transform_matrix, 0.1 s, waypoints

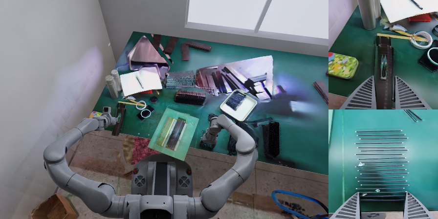R 497 -345 15, 0 0 -100, -21 -98 0, 87. L 653 366 137, 58 -1 -82, -1 -100 0, 40. Camera -114 -37 1420, 56 1 -83, 2 -100 0
right matrix: 0.978 -0.208 0.003 0.497 -0.208 -0.978 -0.002 -0.345 0.003 0.001 -1.000 0.015; gripper: 0.087
left matrix: 0.818 -0.010 0.576 0.653 -0.007 -1.000 -0.009 0.366 0.576 0.003 -0.818 0.137; gripper: 0.040

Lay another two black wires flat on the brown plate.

right matrix: 0.977 -0.213 0.013 0.497 -0.213 -0.977 -0.005 -0.335 0.014 0.002 -1.000 0.035; gripper: 0.077
left matrix: 0.817 -0.020 0.576 0.653 -0.015 -1.000 -0.014 0.366 0.576 0.003 -0.818 0.137; gripper: 0.042
